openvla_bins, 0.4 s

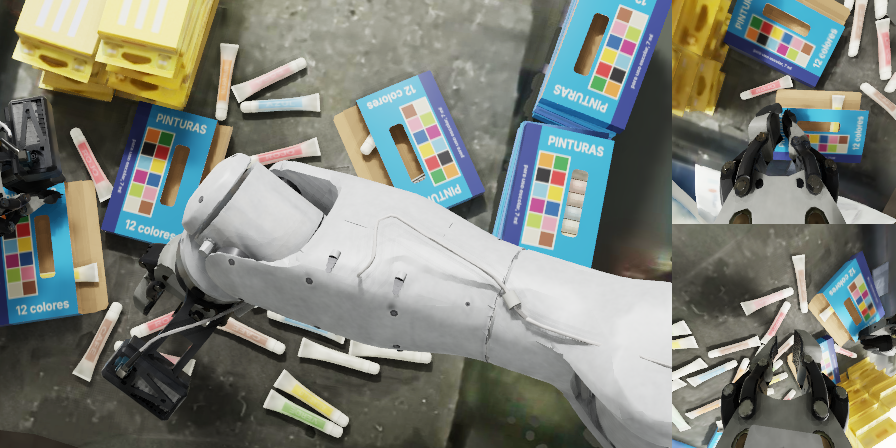R -158 73 1000, -42 30 86, -78 -61 -17, 20. L -285 -33 1038, 57 1 82, 21 96 -15, 0. Camera 1051, 0 -16 -99

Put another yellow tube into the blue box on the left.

150 139 124 127 119 48 45 128 128 128 128 128 128 0
